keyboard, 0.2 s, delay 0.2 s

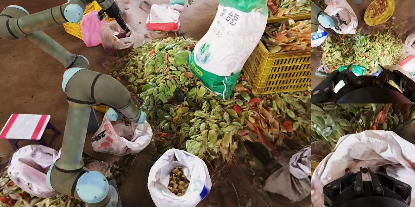R -197 1196 824, 0 100 -1, 24 0 -97, 20. L -168 619 1113, 46 87 18, -36 -1 93, 88. Camera 1368, 1 76 65, 100 -1 0

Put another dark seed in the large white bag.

R> d23 r25 s32 k1 e2 x11
